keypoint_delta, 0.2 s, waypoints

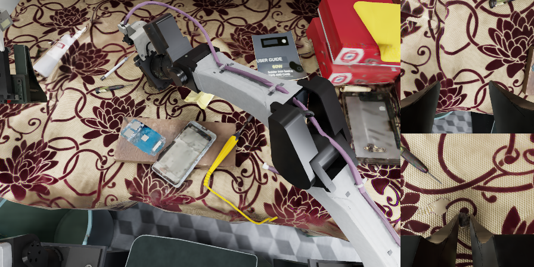R -151 530 416, -65 61 46, 60 3 80, 14. L -367 397 279, 2 83 56, 100 0 -4, 61. Camera 558, -3 90 43, 100 3 0

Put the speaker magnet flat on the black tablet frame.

R522451492501484523498482514 L500500500496500500505500500
